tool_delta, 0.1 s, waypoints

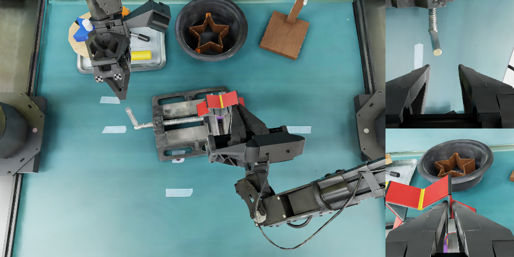R 74 531 165, -18 24 95, 98 14 15, 3. L -151 526 203, 7 82 -57, 14 -57 -81, 29. Camera 674, -2 97 23, 100 2 0

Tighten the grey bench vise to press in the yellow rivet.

R501499500500500500497 L500504493501502500501
